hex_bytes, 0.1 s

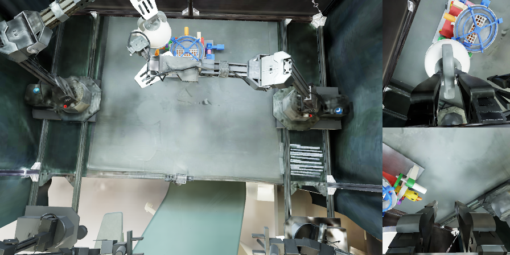R -141 832 355, -32 91 27, -75 -7 -66, 27. L -131 726 516, 22 97 12, 48 0 -88, 17. Camera 1016, 0 98 18, 100 0 0

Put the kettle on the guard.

8008008008008008009118658827E97F880282BFFF
